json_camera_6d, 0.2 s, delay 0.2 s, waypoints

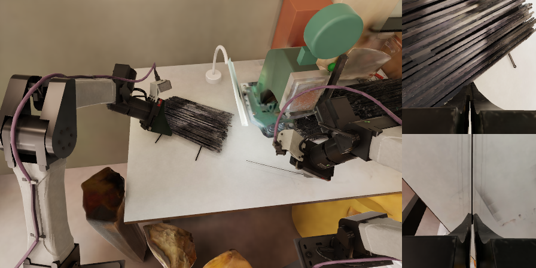R 286 106 671, -27 37 89, 34 -83 45, 3. L -101 -9 779, 81 27 53, 47 26 -85, 0. Camera 658, 0 -57 -82
{"right": {"position": [0.286, 0.106, 0.671], "rotation": [-0.903, -0.419, -0.093, 0.337, -0.827, 0.450], "gripper": 0.003}, "left": {"position": [-0.101, -0.009, 0.779], "rotation": [0.364, -0.927, -0.086, 0.466, 0.262, -0.845], "gripper": 0.000}}

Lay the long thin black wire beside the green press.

{"right": {"position": [0.290, 0.087, 0.684], "rotation": [-0.919, -0.235, -0.317, 0.076, -0.893, 0.443], "gripper": 0.000}, "left": {"position": [-0.101, -0.009, 0.779], "rotation": [0.366, -0.926, -0.088, 0.459, 0.262, -0.849], "gripper": 0.000}}
